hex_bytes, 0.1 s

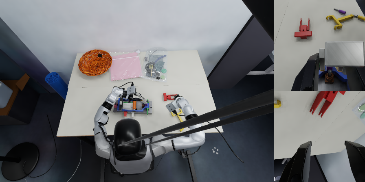R 261 875 424, 10 82 56, -60 -40 69, 39. L 10 867 436, 92 40 -3, -3 0 -100, 27. Camera 1046, -1 87 49, 100 2 0

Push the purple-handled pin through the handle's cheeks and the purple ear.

8008008008008008008397E080780D800800800D61
